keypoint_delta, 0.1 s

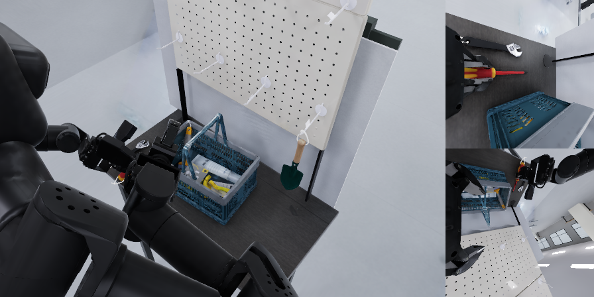R -141 648 608, 2 35 94, 44 -84 30, 106. L -310 993 799, 38 82 42, 75 -1 -67, 24. Camera 1013, 0 75 66, 100 0 0

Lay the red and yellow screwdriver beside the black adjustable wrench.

R500500500498504498502497501 L500500500482500516518500484
